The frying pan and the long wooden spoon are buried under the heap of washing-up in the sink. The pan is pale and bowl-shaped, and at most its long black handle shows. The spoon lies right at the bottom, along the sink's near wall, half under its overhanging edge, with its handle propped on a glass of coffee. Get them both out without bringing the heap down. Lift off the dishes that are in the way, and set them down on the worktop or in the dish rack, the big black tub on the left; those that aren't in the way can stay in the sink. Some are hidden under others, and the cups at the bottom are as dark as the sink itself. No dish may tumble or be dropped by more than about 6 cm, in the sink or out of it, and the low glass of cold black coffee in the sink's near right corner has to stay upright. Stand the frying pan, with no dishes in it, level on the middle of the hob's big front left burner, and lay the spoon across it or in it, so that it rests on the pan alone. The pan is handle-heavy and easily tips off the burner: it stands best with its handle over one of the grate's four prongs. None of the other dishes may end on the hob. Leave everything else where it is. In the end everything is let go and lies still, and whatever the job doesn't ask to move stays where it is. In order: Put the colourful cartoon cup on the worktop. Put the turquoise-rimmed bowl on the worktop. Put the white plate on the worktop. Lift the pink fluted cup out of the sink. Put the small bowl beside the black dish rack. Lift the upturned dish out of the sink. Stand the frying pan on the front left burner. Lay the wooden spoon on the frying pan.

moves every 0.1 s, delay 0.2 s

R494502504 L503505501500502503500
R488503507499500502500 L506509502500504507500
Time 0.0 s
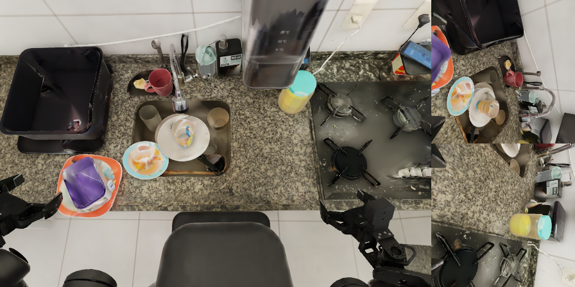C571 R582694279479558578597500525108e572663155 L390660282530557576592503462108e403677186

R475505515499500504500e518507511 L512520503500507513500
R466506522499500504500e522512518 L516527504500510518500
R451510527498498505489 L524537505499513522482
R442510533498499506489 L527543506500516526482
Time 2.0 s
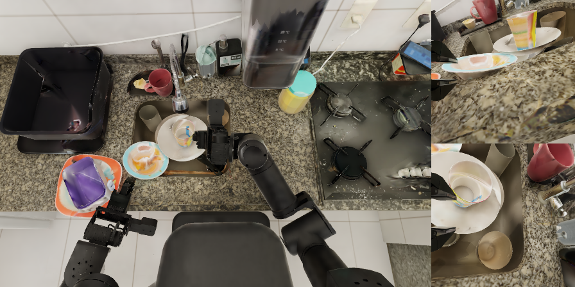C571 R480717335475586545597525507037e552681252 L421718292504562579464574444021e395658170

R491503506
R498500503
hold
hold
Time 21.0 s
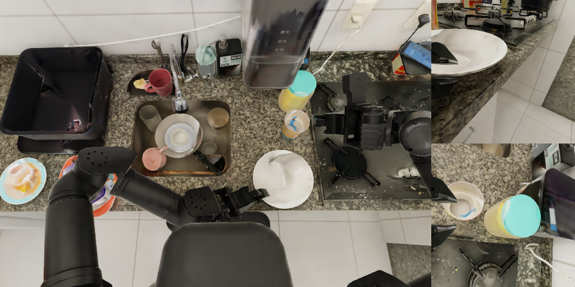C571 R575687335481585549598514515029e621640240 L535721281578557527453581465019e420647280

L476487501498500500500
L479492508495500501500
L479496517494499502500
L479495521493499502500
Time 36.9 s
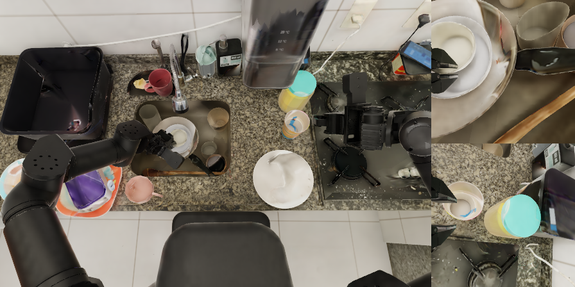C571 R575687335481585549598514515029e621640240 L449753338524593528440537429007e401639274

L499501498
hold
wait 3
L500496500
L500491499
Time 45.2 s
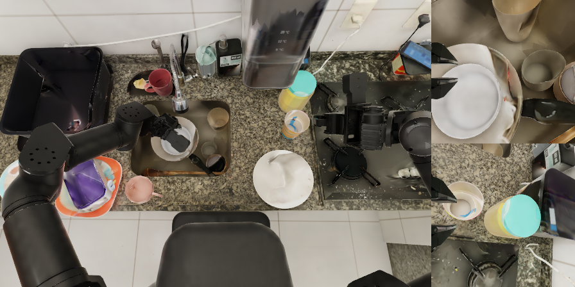C571 R575687335481585549598514515029e621640240 L457742350524592529439538431018e405635278

L506507503
L503503500
hold
hold
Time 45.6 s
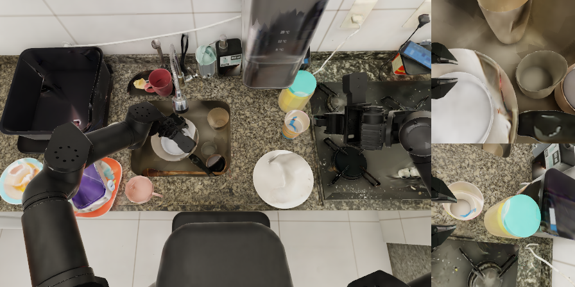C571 R575687335481585549598514515029e621640240 L461745352526592530436539434018e412639280

L502506500
L503511501
L503513501
L502512501
L501511501
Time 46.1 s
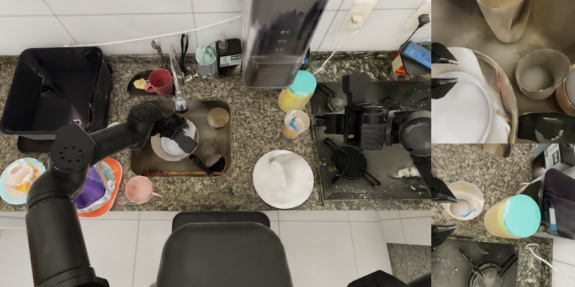C571 R575687335481585549598514515029e621640240 L461748353526592530436539434018e414641280

L501510500
L501510500
L501510500
L501506500
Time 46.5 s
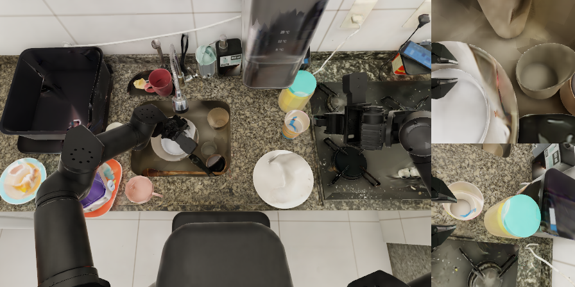C571 R575687335481585549598514515029e621640240 L462752353525592530436539434018e416644280

L500502499
L501500499500500500482
L501500499500499500482
L499500500500499500490
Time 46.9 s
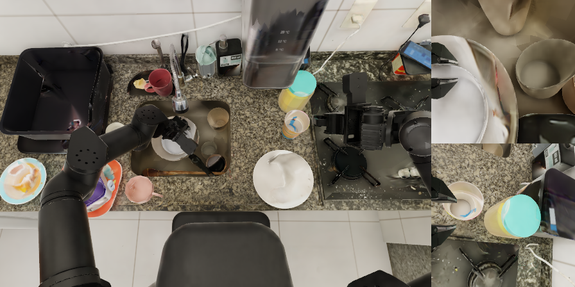C571 R575687335481585549598514515029e621640240 L462753353526592530436540434010e418645280

L499500500500500500492
L499501500500500500492
L499501500500500500492
hold
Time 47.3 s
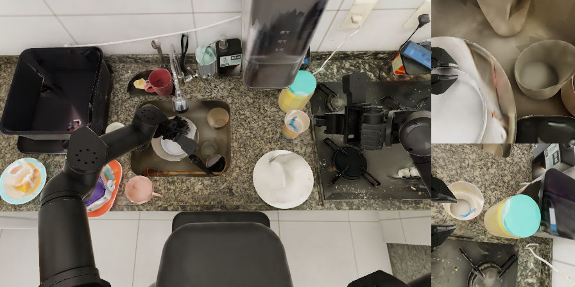C571 R575687335481585549598514515029e621640240 L462753353526592530436540434009e417645280

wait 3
L498496498
L497491496
L496486495
L497484496
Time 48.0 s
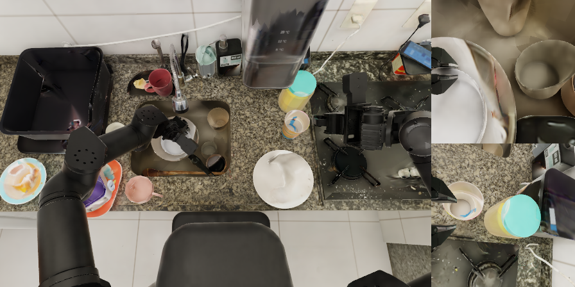C571 R575687335481585549598514515029e621640240 L461752352525592530437540433009e416644279

L496483496
L495482495
L494480493
L494479492
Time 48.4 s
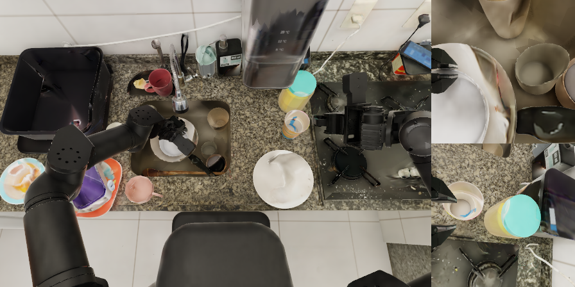C571 R575687335481585549598514515029e621640240 L460746350525592530437540433007e409639278

L497475493500500500495
L500471493500499501495
L503473496
L504478497
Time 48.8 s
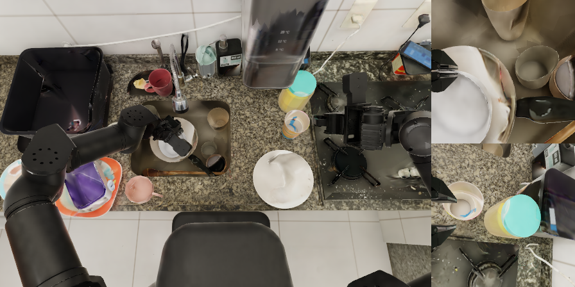C571 R575687335481585549598514515029e621640240 L457738347524592530437538432004e403633277

L503488499
L503493501
L502496501
L502497501
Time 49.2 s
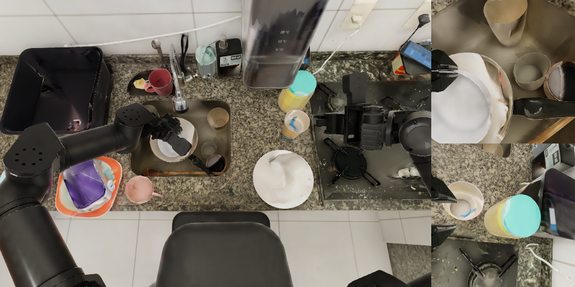C571 R575687335481585549598514515029e621640240 L457733346524592530437538432004e400630276

L502497501
L502497501
L502497501
L501498501
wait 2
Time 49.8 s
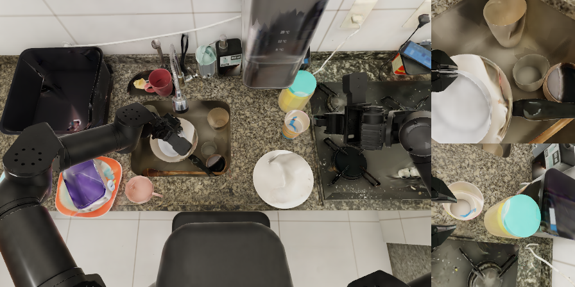C571 R575687335481585549598514515029e621640240 L458733346524592530437539433004e400629275

hold
L500494498501500500497
L501489495502499500497
L503479489503499501497
L505471483504500501497
L512467473502500502497
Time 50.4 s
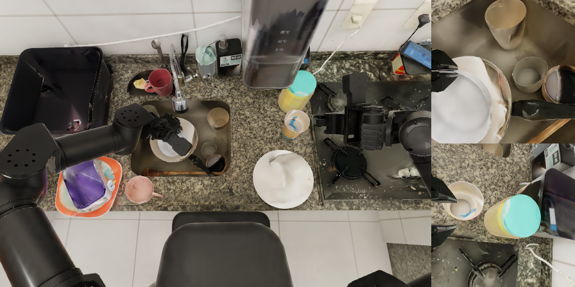C571 R575687335481585549598514515029e621640240 L458728344523592533438540432004e397627274

L518468465500498504497
L531469465495498507497
L537471468490497509497
L545475474488496509497
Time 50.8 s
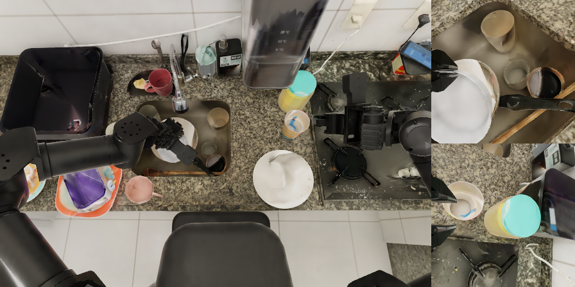C571 R575687335481585549598514515029e621640240 L463716332515594531438534429004e396621274

L546482475486495509497
L547494471485494509497
L546503469486493509497
L544513464485493508497
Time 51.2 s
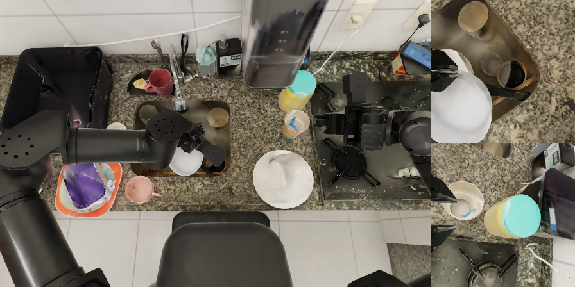C571 R575687335481585549598514515029e621640240 L480709321500599512442510419004e412619282

L543516464486492507497
L538520467489492506497
L535521470491494505497
L524520477493495504497
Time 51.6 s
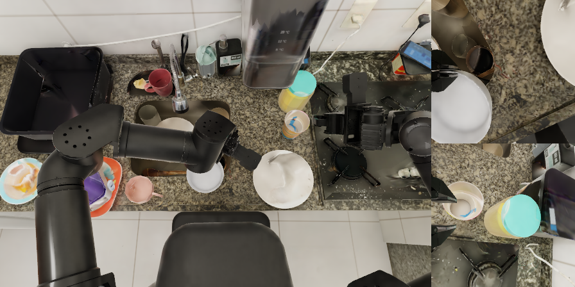C571 R575687335481585549598514515029e621640240 L497714307489599492452488413004e433624288

L517517483495497502497
L508514491498498501497e509519496
L504513495e503518497
L502509497
